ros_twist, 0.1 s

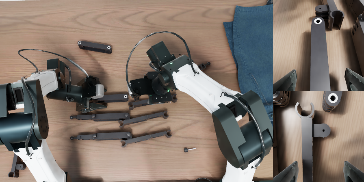R 322 -12 50, 1 36 -93, 98 17 7, 52. L 321 150 25, 2 -81 -59, -100 -1 -1, 59. Camera 30 19 907, 34 1 -94, -2 -100 -2

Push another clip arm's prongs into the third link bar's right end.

right_twist: {linear: {x: 0.006, y: 0.001, z: 0.002}, angular: {x: 0.06, y: -0.06, z: -0.01}}
right_gripper: {position: 0.052}
left_twist: {linear: {x: 0.000, y: 0.000, z: 0.000}, angular: {x: 0.00, y: 0.00, z: 0.00}}
left_gripper: {position: 0.059}
